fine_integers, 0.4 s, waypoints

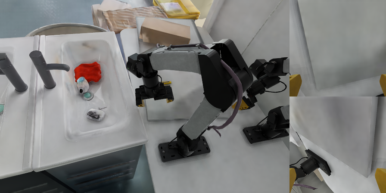R 154 -78 65, -6 76 -65, -28 -64 -72, 93. L 202 268 59, -4 -26 -96, -13 -96 26, 94. Camera -171 467 663, 55 -22 -81, -22 -97 11
15384,-7789,6474,-22728,2902,2201,9345,20237,26772,5932,28697,-1987,-271,9400

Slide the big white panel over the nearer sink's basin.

15453,-7777,6261,-22730,2887,2195,9400,20297,26748,5617,28731,-2018,-226,9400
